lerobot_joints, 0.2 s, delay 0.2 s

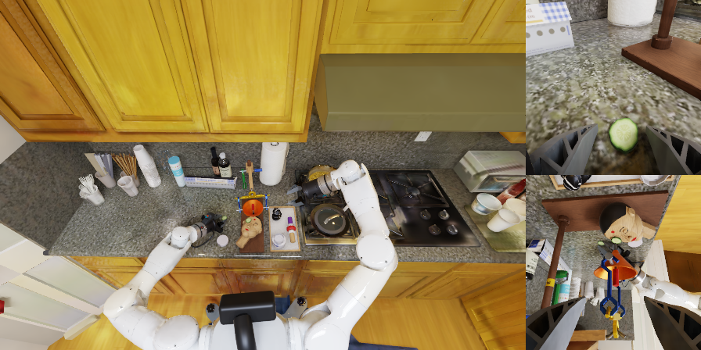R joints 37 -46 -44 -54 -96 -4 -86, 516 -182 287, 10 80 -59, -99 14 1, 52. L joints 38 -31 -23 -85 -63 16 -17, 606 157 7, 64 -59 -49, -67 -74 0, 42. Camera -87 -37 1111, 67 -4 -74, -6 -100 -1
{"right_j1.pos": 37.4, "right_j2.pos": -46.3, "right_j3.pos": -44.4, "right_j4.pos": -53.8, "right_j5.pos": -96.4, "right_j6.pos": -3.8, "right_j7.pos": -86.4, "right_grip.pos": 67, "left_j1.pos": 38.3, "left_j2.pos": -31.4, "left_j3.pos": -22.7, "left_j4.pos": -85.1, "left_j5.pos": -63.0, "left_j6.pos": 15.8, "left_j7.pos": -16.7, "left_grip.pos": 54}

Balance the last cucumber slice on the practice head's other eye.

{"right_j1.pos": 37.4, "right_j2.pos": -46.3, "right_j3.pos": -44.4, "right_j4.pos": -53.8, "right_j5.pos": -96.4, "right_j6.pos": -3.8, "right_j7.pos": -86.4, "right_grip.pos": 67, "left_j1.pos": 38.3, "left_j2.pos": -31.4, "left_j3.pos": -22.7, "left_j4.pos": -85.1, "left_j5.pos": -63.0, "left_j6.pos": 15.9, "left_j7.pos": -16.7, "left_grip.pos": 42}
